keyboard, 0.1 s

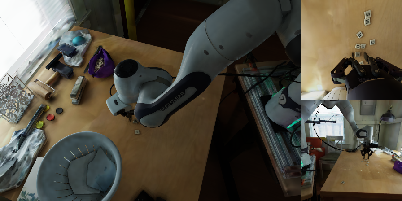R -66 801 374, 2 100 0, 97 -1 -24, 45. Camera 821, 0 86 50, 100 0 0

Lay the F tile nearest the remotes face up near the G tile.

> f1
